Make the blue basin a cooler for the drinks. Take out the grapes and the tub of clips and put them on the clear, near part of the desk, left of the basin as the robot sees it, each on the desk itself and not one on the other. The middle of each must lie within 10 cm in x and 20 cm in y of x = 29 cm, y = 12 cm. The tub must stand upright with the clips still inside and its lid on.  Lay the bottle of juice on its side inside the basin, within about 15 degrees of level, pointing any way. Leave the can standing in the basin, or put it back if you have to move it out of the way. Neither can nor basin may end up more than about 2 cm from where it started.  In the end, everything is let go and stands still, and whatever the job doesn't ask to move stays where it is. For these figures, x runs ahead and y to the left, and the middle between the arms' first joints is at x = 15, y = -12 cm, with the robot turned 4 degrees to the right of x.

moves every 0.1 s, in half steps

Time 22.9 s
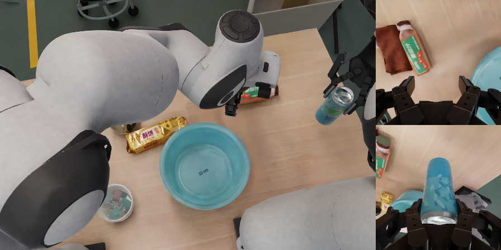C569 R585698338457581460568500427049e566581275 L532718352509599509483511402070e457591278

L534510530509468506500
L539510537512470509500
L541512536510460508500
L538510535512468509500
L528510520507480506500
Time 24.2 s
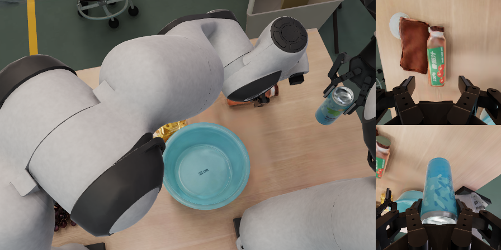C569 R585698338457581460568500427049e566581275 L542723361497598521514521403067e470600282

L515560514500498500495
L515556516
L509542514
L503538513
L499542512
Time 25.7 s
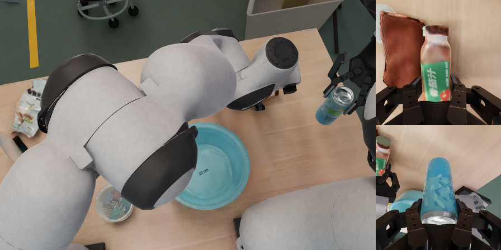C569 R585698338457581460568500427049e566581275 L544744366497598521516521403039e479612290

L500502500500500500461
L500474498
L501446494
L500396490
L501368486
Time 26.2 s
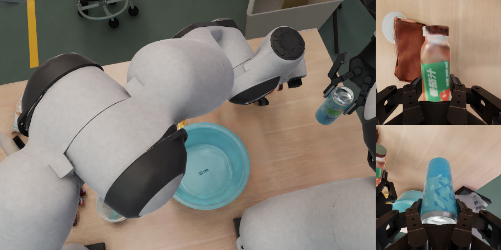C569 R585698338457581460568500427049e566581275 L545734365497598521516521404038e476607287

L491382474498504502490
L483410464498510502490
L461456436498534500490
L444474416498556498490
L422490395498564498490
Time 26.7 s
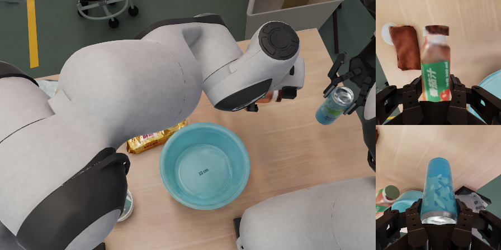C569 R585698338457581460568500427049e566581275 L536714350502598520485520403038e459590273

L415492390500568498490
L418492386500570498490
L419492384499570496490
L424492396498566498490
L429494401498564498490
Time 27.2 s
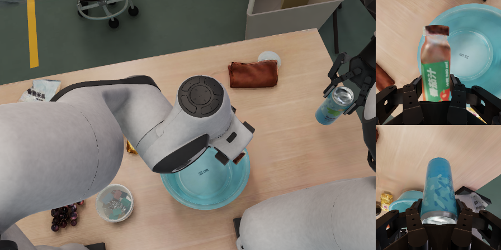C569 R585698338457581460568500427049e566581275 L514713320514598514429520432038e440580255

L450512428498546498490
L469528452499530496490
L487562483500514498490
L497582493
L504590501
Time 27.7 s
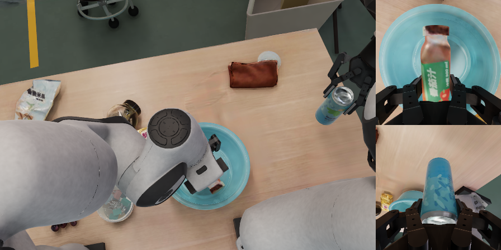C569 R585698338457581460568500427049e566581275 L507727311517598510418520447038e442581257

L505584503
L507560504
L507544504
L507530506
L503530507
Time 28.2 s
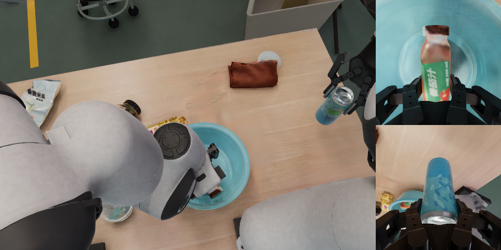C569 R585698338457581460568500427049e566581275 L508741311517598510418520447038e457587269

L503518503
L506504501
L504494501500500500519
L502498500500500500519
L502498502500500500519
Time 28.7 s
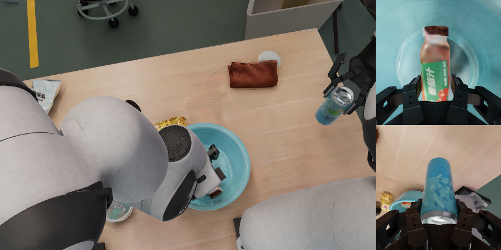C569 R585698338457581460568500427049e566581275 L508743311517598511418520447049e458588271

L502498502500500500513
L500500500500500500505
hold
hold
hold
hold
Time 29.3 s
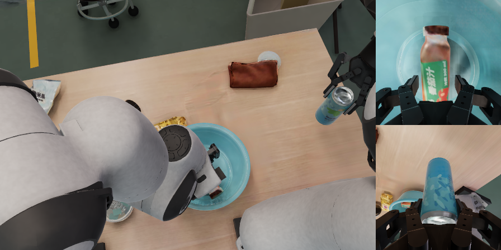C569 R585698338457581460568500427049e566581275 L508743311517598511418520447058e457588270

L497472497
L491444494
L491396492
L493374492
R477500493 L472366508e350470390
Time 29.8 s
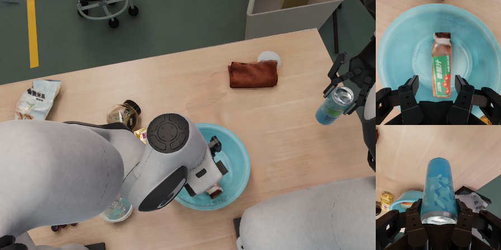C569 R585698338457581460568500427049e567581273 L507722311518598511418521447058e439581254

R454498484500498500490 L452368514497500505500
R413496469500496500490 L420410520494500509509
R390496460500496498490 L400434530491500512509
R371496454500496498490 L379442541493500513513
R371496454500494498490 L379440539492502510506
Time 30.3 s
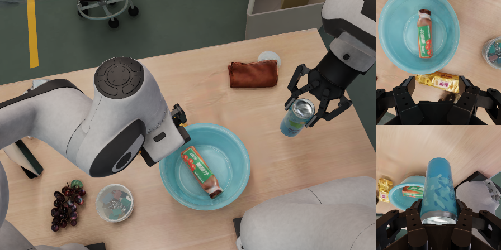C569 R559697329459581458571500430049e569582255 L483699318510599506417512446071e415582231

R370496456 L381442538494502511511
R368496457500496500490 L381444538491500512506
R374496459 L399452531494500511510
R380496460500496500490 L416460527494500509506
R410516470 L447474517497500505506
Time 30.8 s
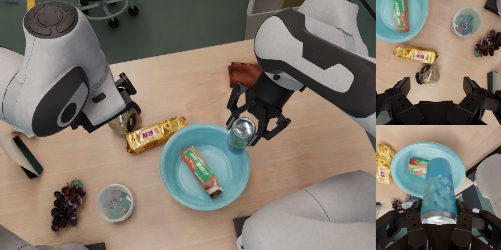C569 R526696317460581456574500433049e572585244 L457687327502600501416502446083e410586222

R433534477 L463482510
R467568491 L485492503
R484586499 L492498500
R497594503
R497586503
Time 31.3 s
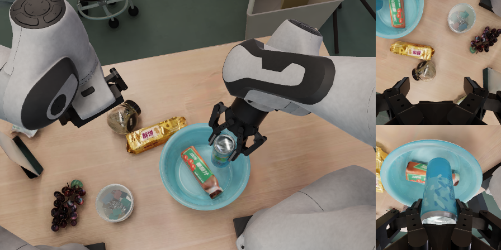C569 R520715315461581456574499433049e567581259 L453685328501600500416501446085e410586221

R497562503
R497548503
R499536504
R499534504
R500520502
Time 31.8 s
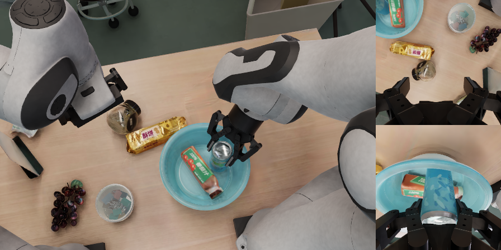C569 R520727315461581456574499433049e560580273 L453685328501600500416501446085e410586221

R498506502
R500498502502498500527
R500500500500498500527
R500502498500500500527
R500500500500500500520
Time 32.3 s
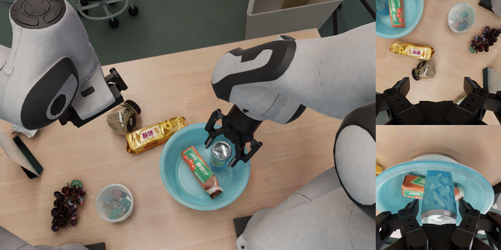C569 R519727315461581456575500433064e559580274 L453685328501600500416501446085e410586221

R500502500500500500512
R500502500
R502502498
hold
R509480508
R517460518
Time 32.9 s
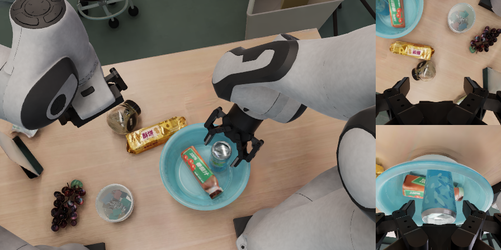C569 R520724317461581456575500433076e561580272 L453685328501600500416501446085e410586221

R529422529500500500509
R536402532498500500509
R533402528498500500506
R526416522
R516446512
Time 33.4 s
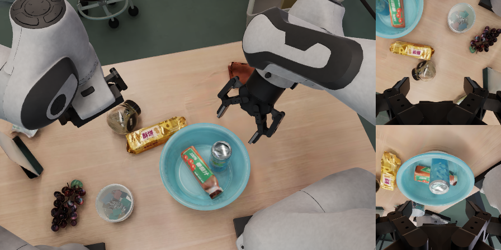C569 R527702324460581457574501433085e570582254 L453685328501600500416501446085e410586221

R510460508
R506484501
R504498499
R502504498
hold
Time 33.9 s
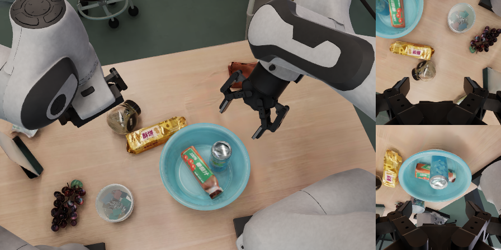C569 R528698325460581456574500433085e570583252 L453685328501600500416501446085e410586221

hold
hold
hold
hold
hold
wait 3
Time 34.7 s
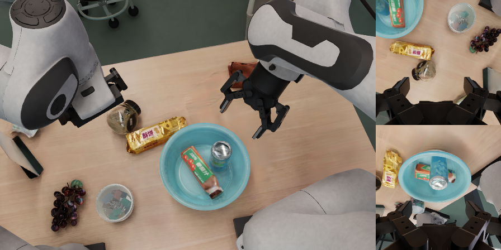C569 R528698325460581456574500433085e570583252 L453685328501600500416501446085e410586221

hold
hold
hold
hold
hold
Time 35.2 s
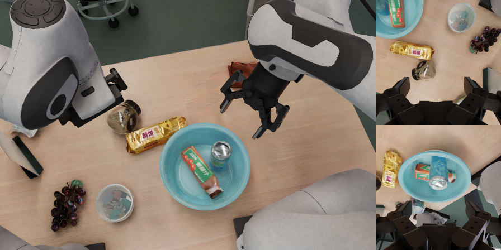C569 R528698325460581456574500433085e570583252 L453685328501600500416501446085e410586221

hold
hold
hold
hold
hold
